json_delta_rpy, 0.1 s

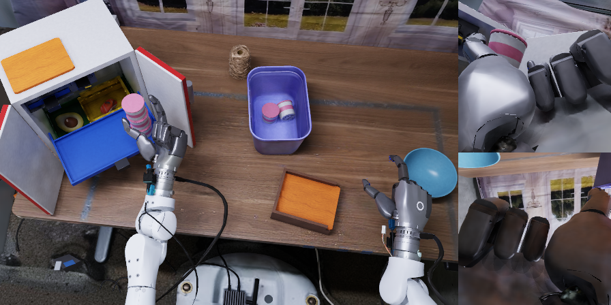R 475 -276 167, 75 31 -58, -61 67 -43, 76, tips -67 -120 237, -65 -209 236, -22 -139 132, -6 -145 127, 10 -152 120. L 534 335 272, 38 54 75, 79 -61 4, 74, tips -62 127 223, -63 214 223, -24 151 121, -4 154 117, 18 153 117. Camera 25 59 1118, 44 5 -90, 11 -99 0

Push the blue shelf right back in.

{"right": {"grip": 0.81}, "left": {"position": {"x": -6.0, "y": -7.2, "z": -0.1}, "rotation": {"roll": -0.1, "pitch": 0.2, "yaw": -0.1}, "grip": 0.80}}
